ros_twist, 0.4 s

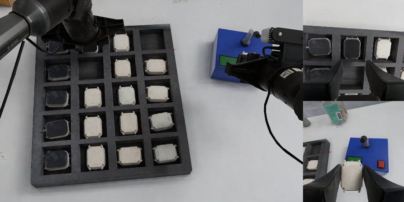R 344 -228 144, 73 17 -66, 3 -98 -22, 37. L 423 103 80, 23 -3 -97, 14 -99 6, 42. Camera -10 0 724, 41 -5 -91, -1 -100 5

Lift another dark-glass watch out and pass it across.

right_twist: {linear: {x: 0.041, y: -0.003, z: 0.061}, angular: {x: -1.00, y: -0.74, z: 0.45}}
right_gripper: {position: 0.026}
left_twist: {linear: {x: 0.006, y: 0.001, z: -0.040}, angular: {x: 0.03, y: -0.01, z: -0.03}}
left_gripper: {position: 0.041}
